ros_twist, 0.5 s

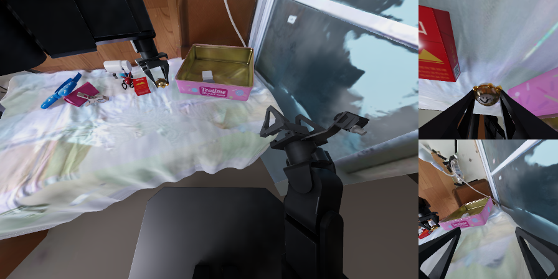R 432 -175 92, 100 2 3, 3 -95 -32, 99. L 646 220 36, -22 -13 -97, 54 -84 -1, 42. Base. Camera 216 24 326, 51 1 -86, 1 -100 0

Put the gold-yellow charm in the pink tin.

right_twist: {linear: {x: 0.000, y: 0.000, z: 0.000}, angular: {x: 0.00, y: 0.00, z: 0.00}}
right_gripper: {position: 0.099}
left_twist: {linear: {x: -0.002, y: -0.118, z: 0.230}, angular: {x: 0.03, y: -0.15, z: -0.36}}
left_gripper: {position: 0.036}
cmd_vel: {linear: {x: 0.000, y: 0.000}, angular: {z: 0.002}}
